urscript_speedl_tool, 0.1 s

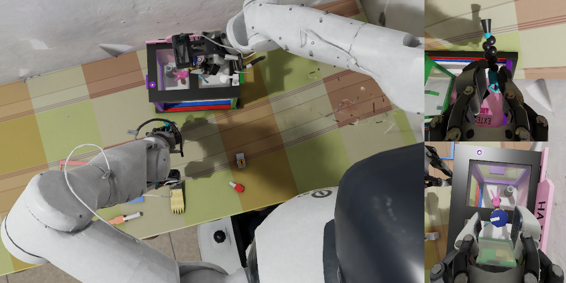R -54 953 277, -64 76 -11, -17 0 99, 44. L -132 1098 123, 9 91 40, -100 9 4, 13. Camera 1185, -1 100 8, 100 1 0

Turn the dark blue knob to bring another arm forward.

speedl(in_tool([0.002, -0.013, 0.003, 0.00, 0.00, 0.00]), a=5) # right
rq_move(161) # right
speedl(in_tool([-0.095, -0.086, 0.028, 0.06, -1.17, 0.31]), a=5) # left
rq_move(255) # left
